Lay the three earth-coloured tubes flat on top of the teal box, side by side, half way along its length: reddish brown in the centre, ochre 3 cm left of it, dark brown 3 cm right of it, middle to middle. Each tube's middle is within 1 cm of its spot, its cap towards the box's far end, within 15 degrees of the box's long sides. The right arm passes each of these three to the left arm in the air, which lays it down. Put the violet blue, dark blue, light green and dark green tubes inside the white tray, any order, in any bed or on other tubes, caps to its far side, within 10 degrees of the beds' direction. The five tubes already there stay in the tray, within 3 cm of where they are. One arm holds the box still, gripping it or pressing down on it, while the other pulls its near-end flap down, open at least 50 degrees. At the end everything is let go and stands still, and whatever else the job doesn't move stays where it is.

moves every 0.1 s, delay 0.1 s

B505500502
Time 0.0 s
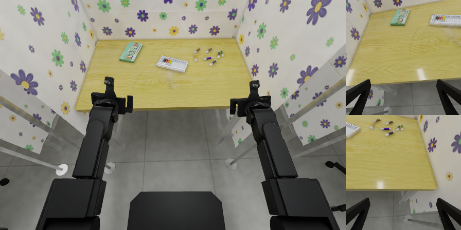C560 R580635347511555582598482498099e584608230 L444631348492553585599515500099e437608230

R501502500 B510500503
R501502500 B515500503
B519500503
B520500503
B521499503
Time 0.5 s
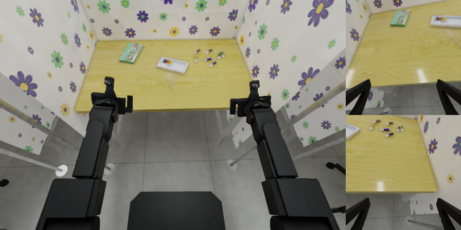C560 R580634349512555582598482498099e584607232 L445630350492553585599515500099e437608232

B521499504
B521499504
B521499504
B521499504
B521499504
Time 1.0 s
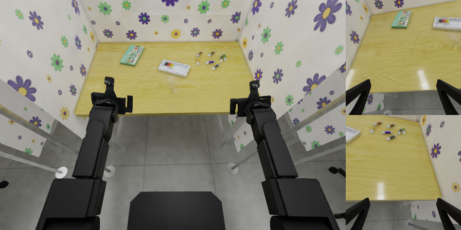C558 R580631351512555582598482497099e583604234 L444627354493553585599515499099e436605236

B521499504
B521499503
B521499503
B521499504
B521499504
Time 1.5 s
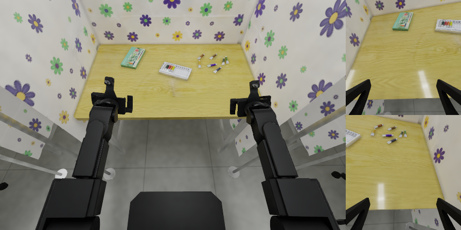C559 R576636351511555582598482498099e580609234 L440632352492553585599515500099e433610234

B521499504
B521499504
B521499503
B521499503
B521499504
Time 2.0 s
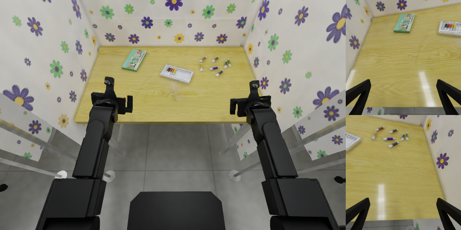C559 R577633351511555582598482498099e582606234 L442629352492553585599515500099e435607234

B521499504
B521499504
B521499504
B521499504
B521499503
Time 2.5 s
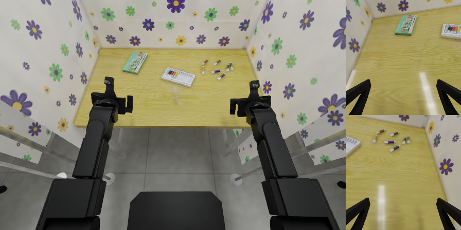C559 R579635348513555582598482497099e581608231 L443631351493553585599515499099e434608233

B521499503
B521499504
B521500504
B521500504
B521500504
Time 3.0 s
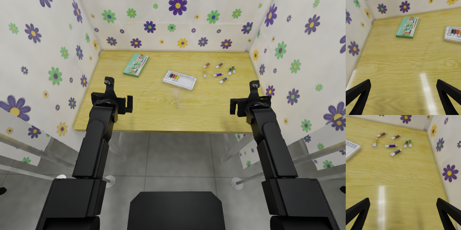C559 R577634350512555582598482498099e581607233 L442630351492553585599515500099e434608234

B521500503
B521500503
B521500504
B521500504
B521500504
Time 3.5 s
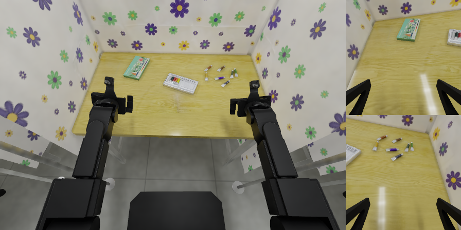C559 R577633351511555583598482499099e582606234 L442629351492553585599515501099e435607233

B521500504
B521500504
B521500504
B521500504
B521500503
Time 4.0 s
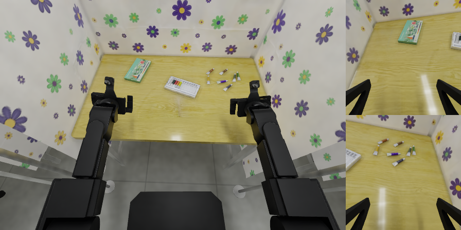C559 R583630353512555582598482497099e586603236 L448626355493553585599515499099e439603237

B521500503
B521500504
B521500504
B521501504
B521501504
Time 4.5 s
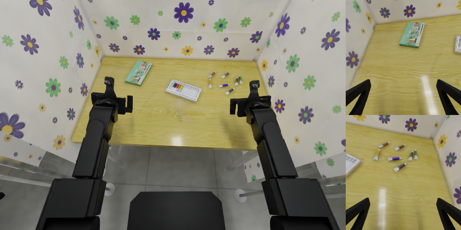C559 R578634350511555583598482499099e583607233 L443630350491553585599515501099e436608232

B521501503
B521500503
B521500504
B521500504
B521500504
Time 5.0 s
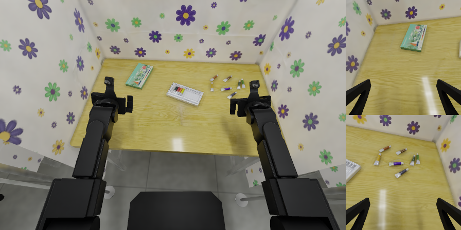C559 R577635350512555582598482498099e581608233 L442630351492553585599515500099e434608234

B521500504
B521500504
B521500503
B521500503
B521500504
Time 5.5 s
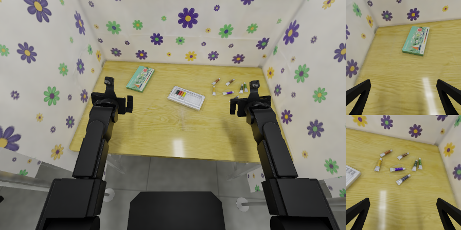C560 R575635347512555582598482498099e578608230 L439630349493553585599515500099e431608231

B521500504
B521500504
B521500504
B521500504
B521500503
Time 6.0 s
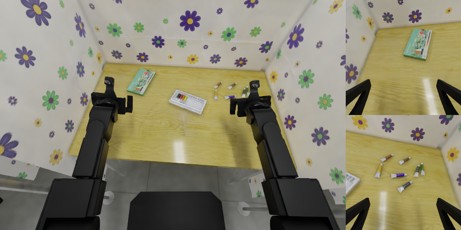C559 R580635350511555583598482499099e586608233 L445631350491553585599515501099e439609232

B521500504
B521500504
B521500504
B521501504
B521501503
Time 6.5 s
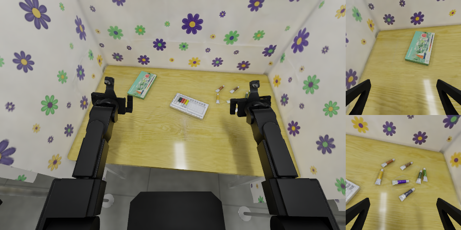C559 R574635349512555582598482498099e577608232 L438631351492553585599515500099e430609233

B521500503
B521500504
B521500504
B521500504
B521500504
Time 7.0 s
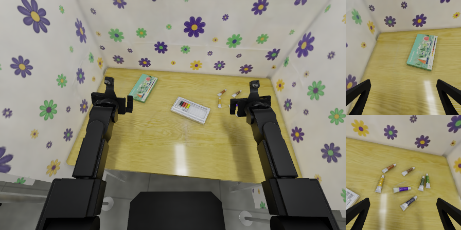C559 R582634348511555582598482498099e586607231 L446630349492553585599515500099e439608231

B521500504
B521500504
B521500503
B521500503
B521500504
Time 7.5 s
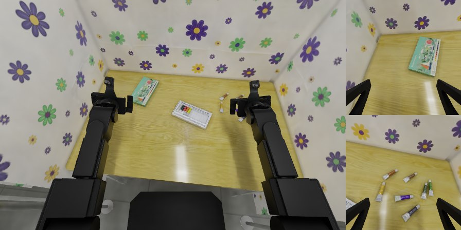C559 R580635350511555583598482499099e584608233 L444631350492553585599515501099e437608232

B521500504
B521500504
B521500504
B521500504
B521500504
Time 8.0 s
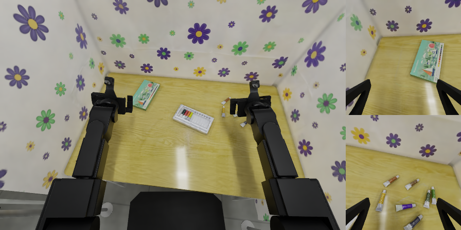C559 R577633351511555583598482499099e582606234 L441628351492553585599515501099e435606233

B521500503
B521500503
B521500503
B521500504
B521500504
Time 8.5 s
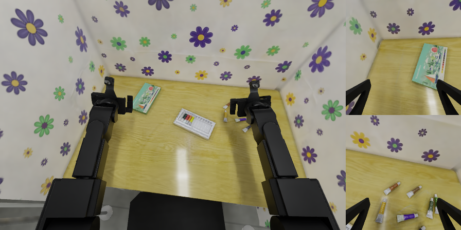C559 R578631352511555583598482499099e583605235 L442627352491553585599515501099e436605235

B521500504
B521500504
B521500504
B521500503
B521500503
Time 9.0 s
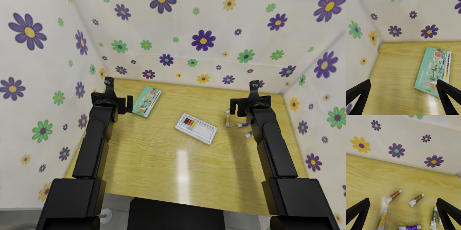C559 R577634351512555582598482498099e581607234 L442630353493553585599515499099e434608235

B521500504
B521500504
B521500504
B521500504
B521500504
